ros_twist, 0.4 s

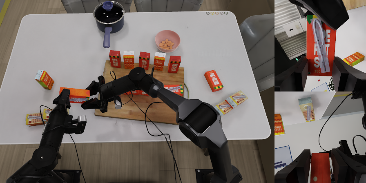R 278 193 189, -22 92 -32, -97 -17 19, 36. L 269 252 235, 96 0 -27, -24 39 -89, 41. Camera -9 -1 863, 43 0 -90, -1 -100 0

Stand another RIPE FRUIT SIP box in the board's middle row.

right_twist: {linear: {x: 0.003, y: -0.001, z: -0.002}, angular: {x: 0.00, y: 0.01, z: -0.01}}
right_gripper: {position: 0.018}
left_twist: {linear: {x: 0.001, y: -0.001, z: 0.001}, angular: {x: 0.01, y: 0.01, z: 0.00}}
left_gripper: {position: 0.072}
